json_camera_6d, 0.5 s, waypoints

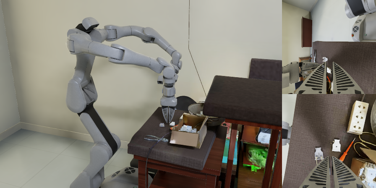R 174 168 1806, 2 91 41, 98 6 -20, 7. L 160 48 1972, -30 81 -51, 17 57 80, 17. Camera 823, 0 -94 -34
{"right": {"position": [0.174, 0.168, 1.806], "rotation": [0.205, -0.402, 0.892, 0.978, 0.061, -0.197], "gripper": 0.007}, "left": {"position": [0.160, 0.048, 1.972], "rotation": [-0.937, -0.155, 0.312, 0.174, 0.568, 0.805], "gripper": 0.017}}

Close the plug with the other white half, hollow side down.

{"right": {"position": [0.200, 0.165, 1.816], "rotation": [0.263, -0.466, 0.845, 0.964, 0.088, -0.252], "gripper": 0.008}, "left": {"position": [0.161, 0.048, 1.972], "rotation": [-0.937, -0.155, 0.312, 0.174, 0.567, 0.805], "gripper": 0.017}}
